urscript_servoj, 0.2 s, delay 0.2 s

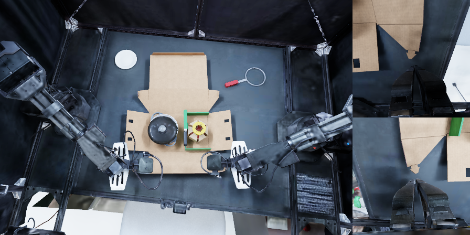R joints 29 1 29 -1 57 23, -160 -181 67, 0 2 -100, 99 11 0, 0. L joints -38 2 30 0 56 -47, -208 215 68, -3 -2 -100, -99 -12 3, 0. Camera -243 30 897, 29 2 -96, 10 -99 1
servoj([0.5062, 0.0175, 0.5132, -0.0128, 0.9949, 0.3987]) # right
rq_move(255) # right
servoj([-0.6636, 0.0376, 0.5170, 0.0003, 0.9813, -0.8161]) # left
rq_move(255) # left

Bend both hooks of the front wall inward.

servoj([0.5102, 0.0358, 0.5320, -0.0054, 0.9724, 0.3989]) # right
servoj([-0.6770, 0.0536, 0.5286, 0.0226, 0.9708, -0.8451]) # left
